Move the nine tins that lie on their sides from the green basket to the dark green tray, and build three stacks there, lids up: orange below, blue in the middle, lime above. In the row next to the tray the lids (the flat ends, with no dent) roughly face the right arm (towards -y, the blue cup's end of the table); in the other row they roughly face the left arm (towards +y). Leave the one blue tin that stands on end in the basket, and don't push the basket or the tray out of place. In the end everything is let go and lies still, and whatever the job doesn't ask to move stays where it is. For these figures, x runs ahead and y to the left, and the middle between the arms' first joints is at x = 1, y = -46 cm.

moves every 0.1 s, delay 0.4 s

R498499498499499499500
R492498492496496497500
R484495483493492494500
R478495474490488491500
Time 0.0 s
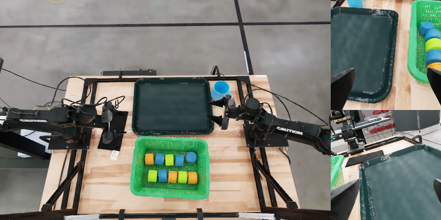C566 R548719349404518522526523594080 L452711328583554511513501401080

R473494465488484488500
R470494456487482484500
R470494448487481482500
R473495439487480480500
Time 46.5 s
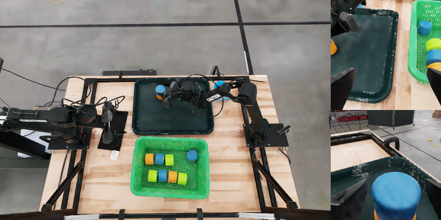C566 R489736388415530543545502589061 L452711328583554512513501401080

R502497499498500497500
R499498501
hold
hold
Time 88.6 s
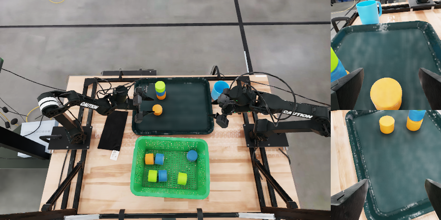C566 R549713345432570521531502595061 L482731360592538511507512401061

L529493473519519509500
L526493470520521509500
L525491466520522509500
L522490462520524508500
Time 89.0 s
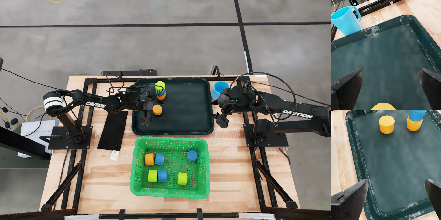C566 R549713345432570521531502595061 L493731353588547501485531406061

L519487460520525508500
L514486459520526507500
L510485457520527506500
L506485455520528506500
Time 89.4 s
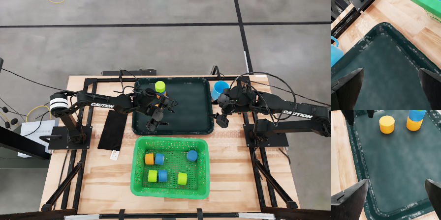C566 R549713345432570521531502595061 L505728339579560489451551430061

L502484456519528505500
L497484457518529505500
L493483459517529504500
L490483460516528503500
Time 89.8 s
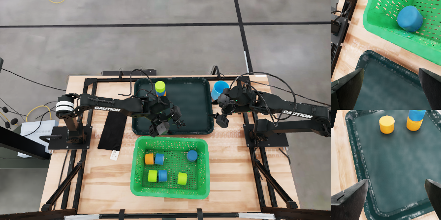C566 R549713345432570521531502595061 L510723323566572479426559469061

L486484463515527503500
L484484465513526502500
L483485470512524502500
L483487473511523502500
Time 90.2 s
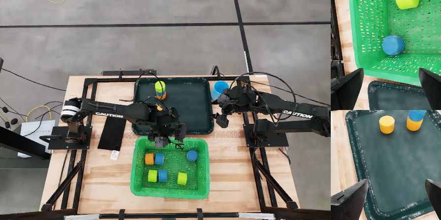C566 R549713345432570521531502595061 L509717308553581474418557510061

L483488477509521502500
L484490480507518502500
L486492484507515501500
L488493487505512500500
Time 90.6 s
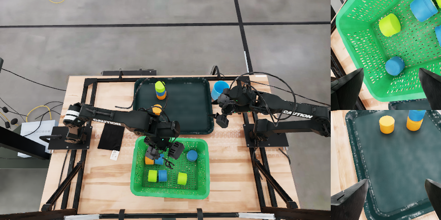C566 R549713345432570521531502595061 L503710294540587472428549549061

L491494491504509500500
L495496496502505500500
L498499499
hold
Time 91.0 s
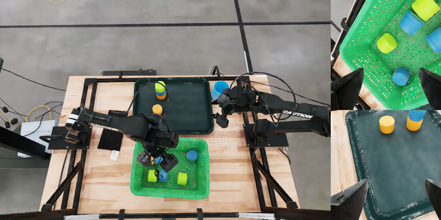C566 R549713345432570521531502595061 L496706285529592472444540573061

hold
hold
hold
hold
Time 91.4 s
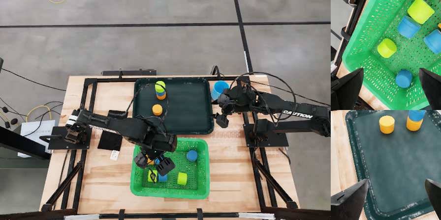C566 R549713345432570521531502595061 L494704283527592473449538577061

hold
L501505499501502500500
L503518497503508501500
L505533494505515501500
L504549493507520502500
L502556493507523502500
L499558493507525502500
L497554494506524502500
L496543496504519502500
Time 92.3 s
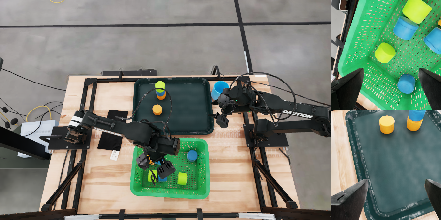C566 R549713345432570521531502595061 L495713282522594473460534585061

L496527497502512501500
L498511500501504500500
L500502500
hold
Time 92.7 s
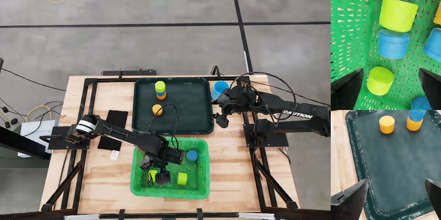C566 R549713345432570521531502595061 L494735280510596476489526596061

hold
hold
hold
hold
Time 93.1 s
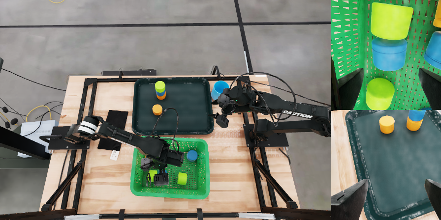C566 R549713345432570521531502595061 L493740280508597476495525597061

L499506498
L499511497
L498515496500501500500
L499515495
L499515496
L499511498
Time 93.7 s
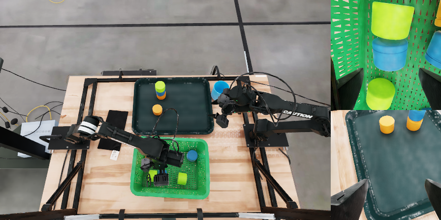C566 R549713345432570521531502595061 L493741279508597476495525597061

L499510498
L500513497
L500512497
L500509498
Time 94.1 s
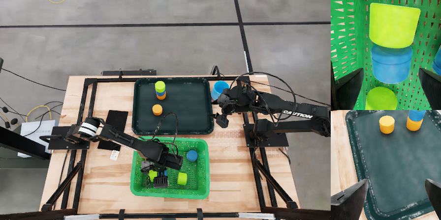C566 R549713345432570521531502595061 L493746278508597476496525597061

L500508499
L500508498
L500506499
L500503500500501501476
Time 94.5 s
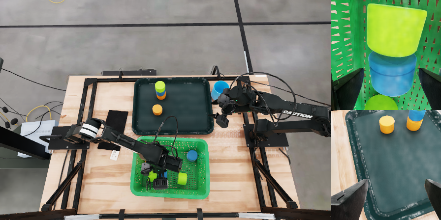C566 R549713345432570521531502595061 L492750276508597476496525597061

L500501501500500501476
L500500500500500500485
L500501500500500500488
L499501499500500500488
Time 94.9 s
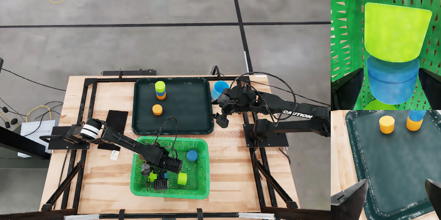C566 R549713345432570521531502595061 L492753276508597476496525597057

L500500501500500500488
L500495502
L500489503
L500485504
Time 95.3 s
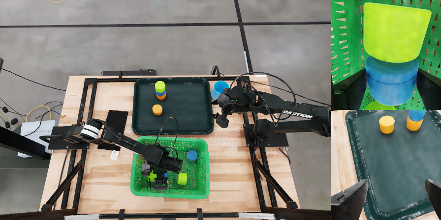C566 R549713345432570521531502595061 L492753276508597476496525597051

L501485504
L501485504
L500485503
L500485504
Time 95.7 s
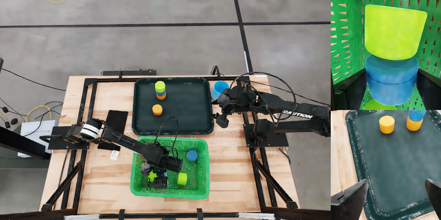C566 R549713345432570521531502595061 L492751277507597476496524597051

L500485504
L500485503
L501485503
L500487503499492499490
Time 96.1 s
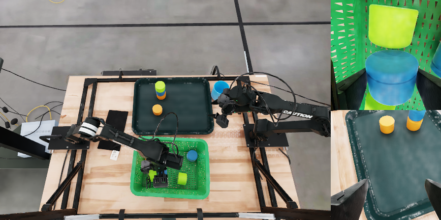C566 R549713345432570521531502595061 L492745278508597476496524597051

L500487503498484498490
L500487504497479498490
L500486504497479498490
L500486504498479498490
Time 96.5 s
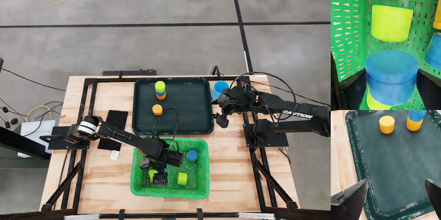C566 R549713345432570521531502595061 L492739280508597476495525597051

L499487504498479499490
L499487504497479498490
L498487503497479498490
L498487503497479498490
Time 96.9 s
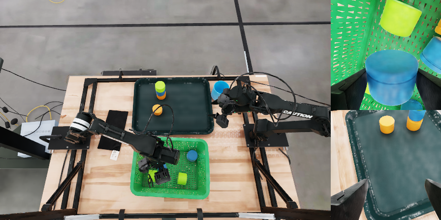C566 R549713345432570521531502595061 L492734281518596477470528591051

L497487504498480498490
L497487504498480498490
L497487504498479498490
L497487503497479498490
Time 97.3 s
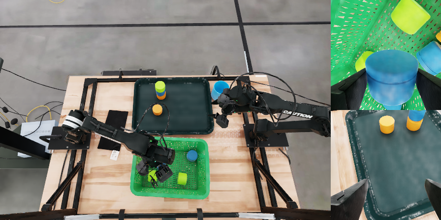C566 R549713345432570521531502595061 L492729282527594481446531578051

L496487504497479498490
L495487504497480498490
L495488504498479498490
L494488503498479498490
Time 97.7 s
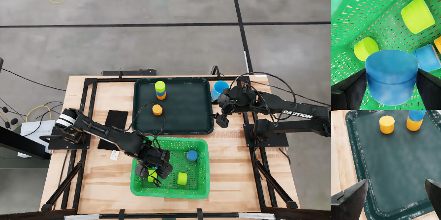C566 R549713345432570521531502595061 L491724283533593486429534562051

L495487503497479498490
L495486504497479498490
L494488503497479498490
L497492502499488498490
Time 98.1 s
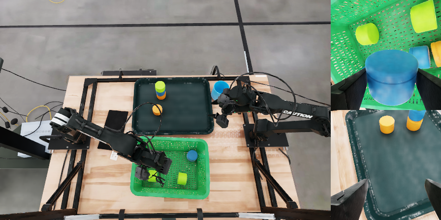C566 R549713345432570521531502595061 L489719284539592495415538536051

L500497501500496499490
hold
hold
hold
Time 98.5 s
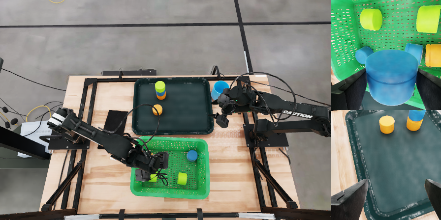C566 R549713345432570521531502595061 L487714285542591505410542510051

hold
L501500503499498500490
L503504514496494501490
L505508530492487502490
L506511544488481502490
L505513556485476502490
